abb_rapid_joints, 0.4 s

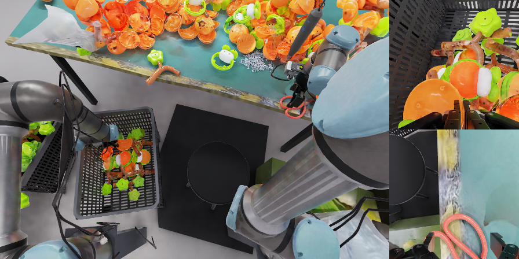R joints 58 -75 117 -132 -90 82, 496 -458 785, 0 0 -100, 91 -40 0, 80. L joints 95 -11 93 -159 -111 -10, 506 384 332, -19 -36 -91, -32 90 -29, 7. Camera 82 -12 1490, 39 -6 -92, -8 -100 3
T_ROB_R: MoveAbsJ [58.0,-74.9,116.9,-132.1,-89.8,81.7], vmax, fine, tool0;
T_ROB_R: g_MoveTo 80.2;
T_ROB_L: MoveAbsJ [94.7,-11.0,93.2,-158.8,-110.5,-9.8], vmax, fine, tool0;
T_ROB_L: g_MoveTo 7.2;

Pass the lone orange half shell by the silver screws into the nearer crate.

T_ROB_R: MoveAbsJ [59.0,-71.2,118.2,-136.9,-89.8,82.7], vmax, fine, tool0;
T_ROB_R: g_MoveTo 80.3;
T_ROB_L: MoveAbsJ [94.9,-5.8,88.4,-158.9,-110.5,-9.6], vmax, fine, tool0;
T_ROB_L: g_MoveTo 2.6;
